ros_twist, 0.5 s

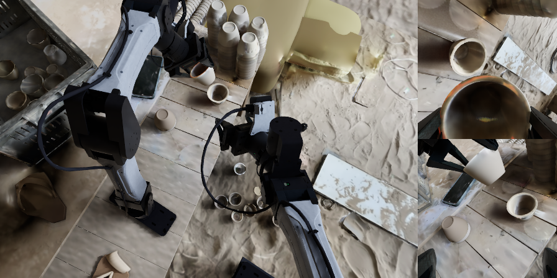R 299 96 191, 40 80 -45, 75 -57 -34, 86. L 389 256 172, 31 -42 -85, 54 -66 53, 68. Camera 48 13 785, 28 17 -94, 53 -85 0

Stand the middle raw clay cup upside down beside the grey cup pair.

right_twist: {linear: {x: 0.096, y: 0.107, z: 0.010}, angular: {x: 0.84, y: 0.66, z: 0.25}}
right_gripper: {position: 0.086}
left_twist: {linear: {x: -0.035, y: 0.035, z: 0.040}, angular: {x: -0.84, y: 0.26, z: 0.64}}
left_gripper: {position: 0.064}
